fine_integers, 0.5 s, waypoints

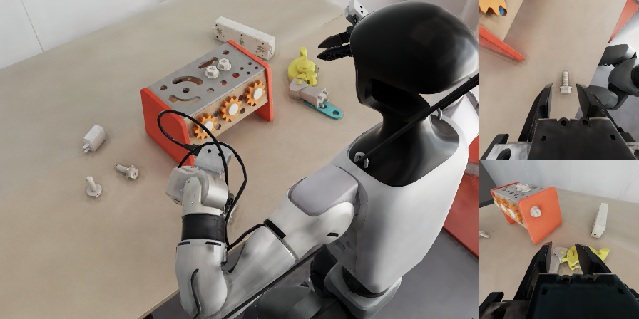R 375 -208 129, 56 72 -40, 76 -64 -8, 38. L 193 185 79, 26 -48 -83, -86 -51 3, 37. Camera -220 415 780, 52 -35 -78, -55 -83 0
37460,-20839,12913,-20787,-9021,-13016,3764,19295,18464,7939,23930,-13493,6977,3740

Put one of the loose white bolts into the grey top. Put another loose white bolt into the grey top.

37466,-20834,12929,-20812,-9016,-13002,3852,17414,19837,5868,24384,-13755,6572,3870
